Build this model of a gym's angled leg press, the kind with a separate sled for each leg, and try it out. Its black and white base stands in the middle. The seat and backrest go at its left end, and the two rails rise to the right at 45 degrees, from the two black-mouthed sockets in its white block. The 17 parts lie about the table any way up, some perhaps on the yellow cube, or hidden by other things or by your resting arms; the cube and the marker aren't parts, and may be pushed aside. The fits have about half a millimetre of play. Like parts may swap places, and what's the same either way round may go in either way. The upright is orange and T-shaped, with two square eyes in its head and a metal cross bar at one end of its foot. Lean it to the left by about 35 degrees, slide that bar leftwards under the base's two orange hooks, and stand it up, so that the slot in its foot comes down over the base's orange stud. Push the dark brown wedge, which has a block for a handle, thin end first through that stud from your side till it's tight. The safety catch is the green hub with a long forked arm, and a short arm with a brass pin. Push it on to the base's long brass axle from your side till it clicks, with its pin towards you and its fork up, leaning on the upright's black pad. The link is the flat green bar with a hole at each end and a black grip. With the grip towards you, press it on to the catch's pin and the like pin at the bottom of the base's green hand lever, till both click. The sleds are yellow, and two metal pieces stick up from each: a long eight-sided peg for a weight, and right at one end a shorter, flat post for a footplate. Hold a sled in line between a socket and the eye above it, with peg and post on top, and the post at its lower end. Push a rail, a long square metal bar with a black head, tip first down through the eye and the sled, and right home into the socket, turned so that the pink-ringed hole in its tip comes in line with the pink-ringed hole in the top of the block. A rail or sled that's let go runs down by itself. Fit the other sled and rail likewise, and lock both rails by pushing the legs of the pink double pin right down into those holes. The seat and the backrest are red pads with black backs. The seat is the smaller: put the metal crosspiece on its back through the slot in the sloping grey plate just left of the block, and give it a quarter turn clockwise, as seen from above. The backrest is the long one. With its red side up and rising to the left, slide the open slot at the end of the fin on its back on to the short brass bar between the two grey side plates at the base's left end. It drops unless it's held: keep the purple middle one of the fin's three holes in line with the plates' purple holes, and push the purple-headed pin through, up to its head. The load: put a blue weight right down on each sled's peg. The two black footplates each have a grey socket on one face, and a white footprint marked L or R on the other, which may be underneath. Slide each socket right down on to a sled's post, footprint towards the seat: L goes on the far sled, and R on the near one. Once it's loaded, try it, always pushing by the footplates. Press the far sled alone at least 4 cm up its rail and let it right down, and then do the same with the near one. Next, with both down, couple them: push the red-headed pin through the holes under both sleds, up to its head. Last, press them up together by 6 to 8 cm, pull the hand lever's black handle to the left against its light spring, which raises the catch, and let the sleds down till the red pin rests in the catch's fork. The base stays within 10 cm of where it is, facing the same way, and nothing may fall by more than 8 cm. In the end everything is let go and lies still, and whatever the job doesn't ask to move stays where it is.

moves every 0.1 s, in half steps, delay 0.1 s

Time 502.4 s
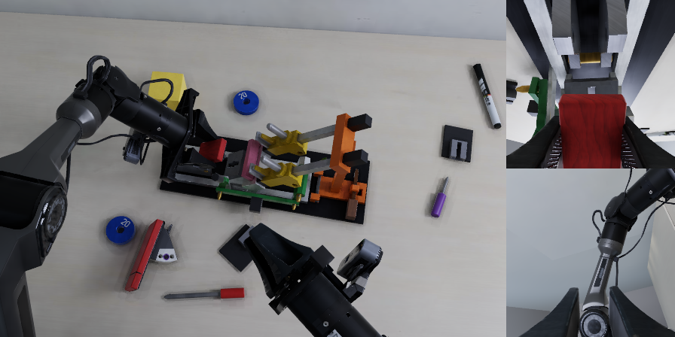C566 R501663298432494573474595484021 L483719350566575489519497598040

R500532498493500493500 L506504503
R500532500493500493500 L508502503
R502532500493500491500 L511502505
R502532500493500491500 L513504507
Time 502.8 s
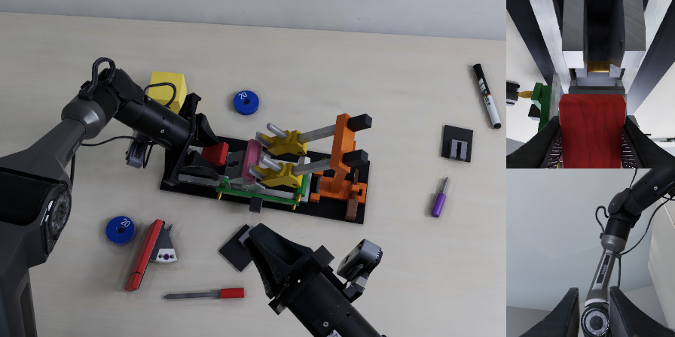C566 R501663298432493573473595484021 L484721350565575487519501598040

R502532500495500491500 L511504509
R500532500493500493500 L507500509
R500532500493500493500 L505496509
R502532500493500493500 L503494510
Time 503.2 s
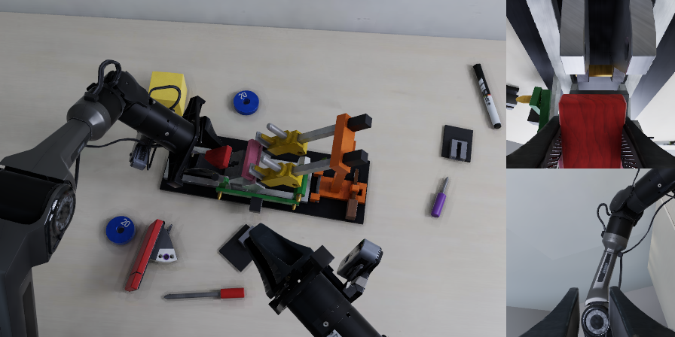C566 R501663298432493573474595484021 L485722349565575486519501598040

R502532500493500493500 L503492510
R502532500493500493500 L503492510
R502532500493500493500 L503492510
R502532500493500493500 L503492510
R502532500493500493500 L503492510
R500528500495500493500 L501494510
R498520500495500495500 L501494508
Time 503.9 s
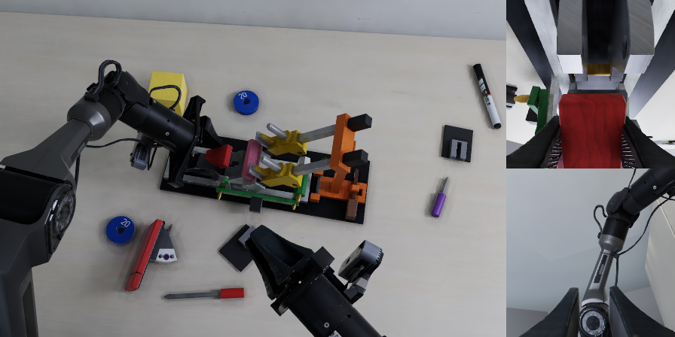C566 R501665298432495574475595483021 L486722349565575487519501598040

R498514500 L501494506
R498514500 L501496506
R496512500 L499496506
R496512500 L499496506
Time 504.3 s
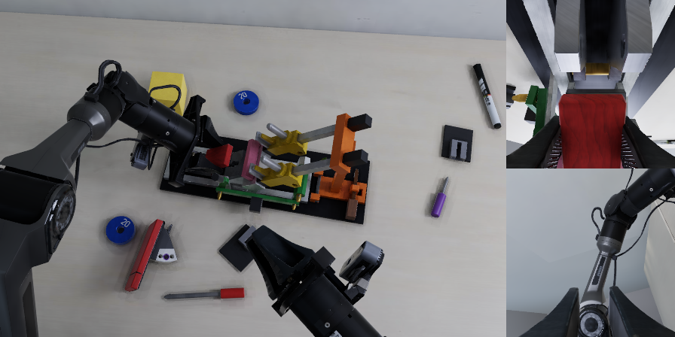C566 R502666298433496574475595483021 L486722350565575487518501598040

R496512500 L501496506
R496512498 L501496506
R496512498 L499496506
R496512500 L499496506
R496512500 L501496506
R496512500 L501496506
R496512498 L500496504
R496512498 L499496506
R496512498 L501496506
R496512500 L500496504
R496512500 L498496504
R496512500 L499496506
R496512500 L499494506
R496512500 L499494506
R496510500 L498496504
R498508500 L500496504
R498504498 L500496504
L498496504
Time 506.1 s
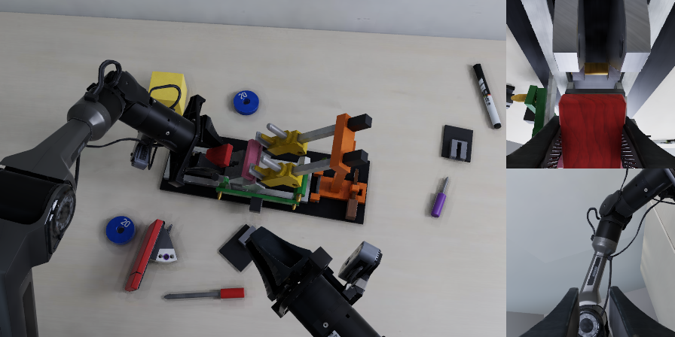C566 R501667298432498574477595482021 L486722350565575488518500598040

L498496504
L498494504
L500496504
L500496504
L498494504
L499494506
L498496504
L500496504
L500496504
L498496504
L499496506
L499496506
L498496504
L500494504
L500496504
L498496504
L498496504
L498494504
L498496504
L498496504
L500496504
L500496504
L502496504
L502498504
L505500505
L506500503
L506500503
L504500504
L502498504
L500498504
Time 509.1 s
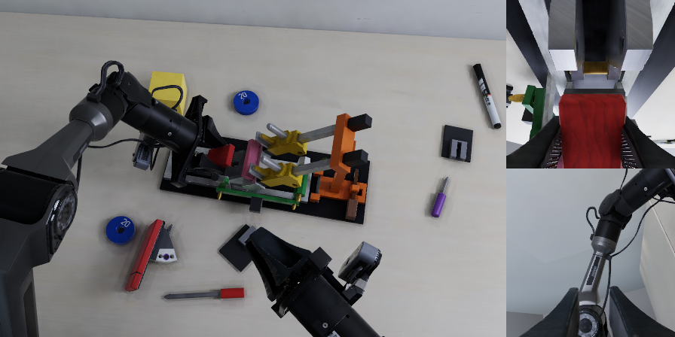C566 R501667298432498574477596482021 L487722350565575488518500598040

L500498504
L500498504
L500498504
L500498504
L500498504
L500498504
L500498504
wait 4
L502502500
L502504500
L504504500
L506504497
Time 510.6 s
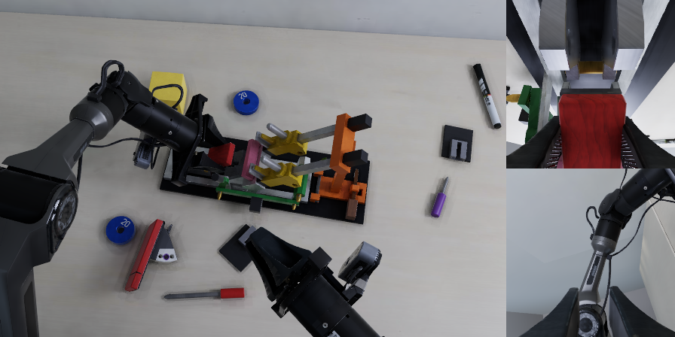C566 R501667298432498574477596482021 L487722350566575488518500598040

L506504497
L506504497
L506506497
L506506497
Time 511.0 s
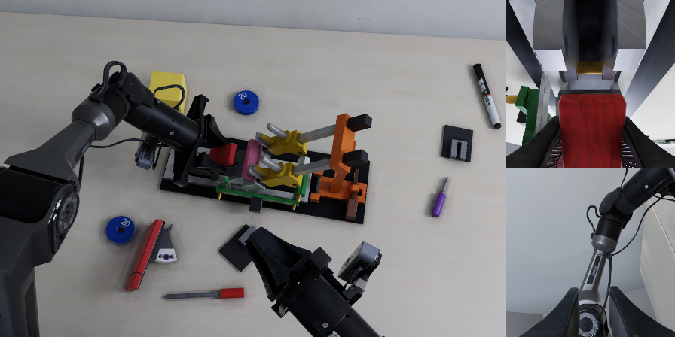C566 R501667298432498574477596482021 L488723350566575489518500598040

L506506497
L506508497
L506508497
L504506498
L502506498
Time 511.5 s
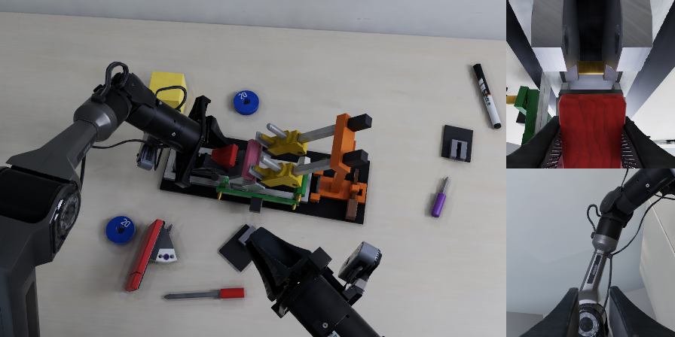C566 R501667298432498574477596482021 L488723350566575488518500598040

L502504500
L502504500
L502504500
L502504500
L502504500
L502504500
L502504500
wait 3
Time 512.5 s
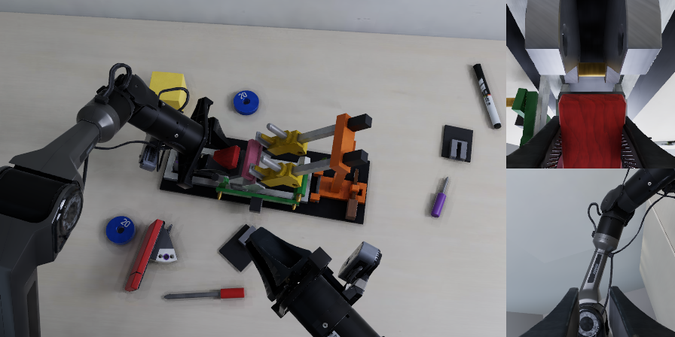C566 R501667298432498574477596482021 L489724350565575488518500598040

L496498500
L496498500
hold
L502502498
L506506497
L508508499
L508510499
L510512499
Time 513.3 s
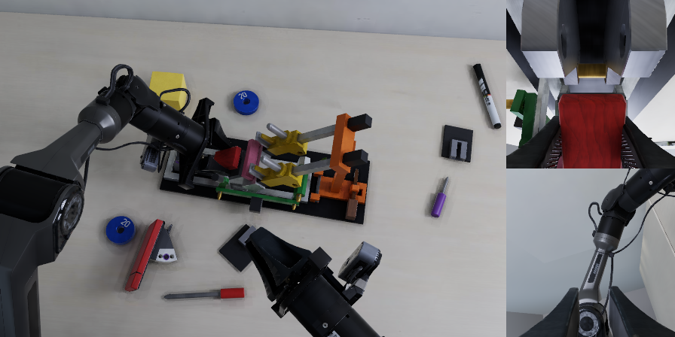C566 R501667298432498574477596482021 L490725350566575488518500598040

L500500500
L500500500
hold
hold
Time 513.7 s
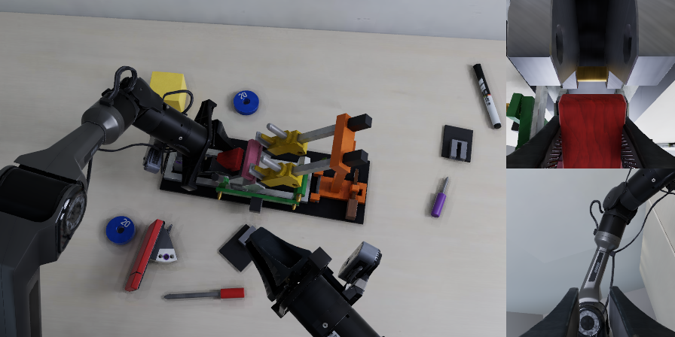C566 R501667298432498574477596482021 L491726350565575488518500598040

L502502500
L504506500498500504490
L506508499
L508510499
L506506499
L506506499
L506506499
L506506497
L500500500500500500490
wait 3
L500502500506506499490
L500500500512512499490
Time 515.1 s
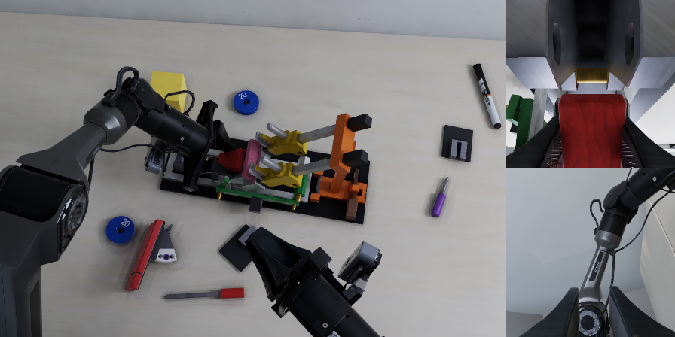C566 R501667298432498574477596482021 L491726350565575488518500598040

L500500500518518498490
L500500500518520496490
L500502500520520496490
L500500500520520496490
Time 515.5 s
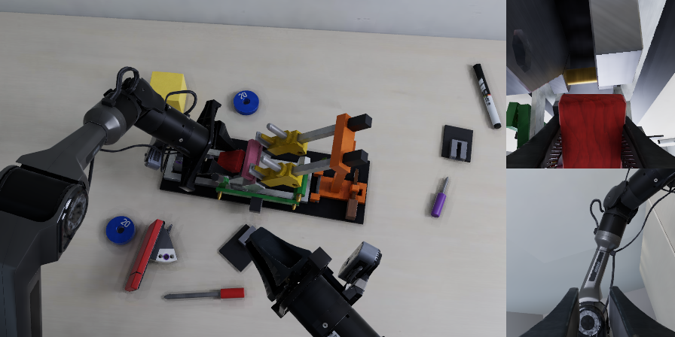C566 R501667298432498574477596482021 L491726350565575488527492596040

L502500500520520496490
L500500500520520498490
L500500500520520498490
L502500500520520498490
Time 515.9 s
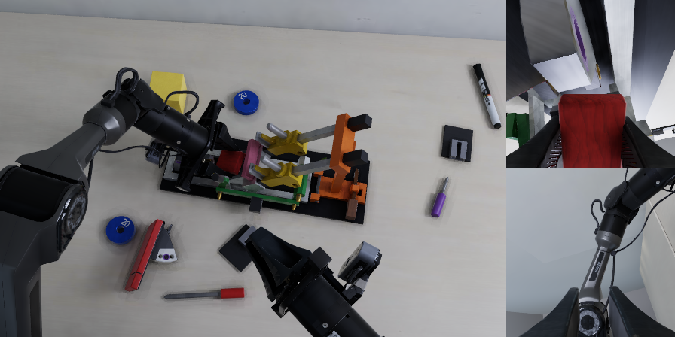C566 R501667298432498574477596482021 L491726350566574489537482591040

L500500500522520497490
L500500500522520497490
L502500500522520497490
L500500500522520497490
